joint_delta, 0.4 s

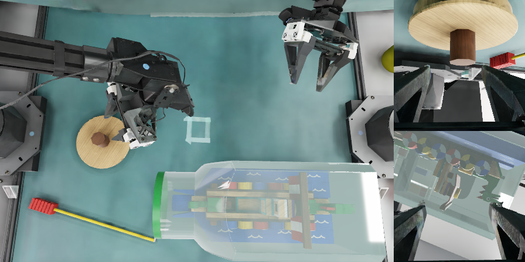R joints -54 10 32 45 99 10, 90 -225 157, -89 23 -40, -7 -92 -39, 60. L joints 8 23 11 -9 98 -12, 6 182 92, -24 64 -73, -93 -37 -1, 47. Camera -126 4 667, 21 -1 -98, 1 -100 1

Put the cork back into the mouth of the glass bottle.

R500500500500500500501 L494515525486477506501
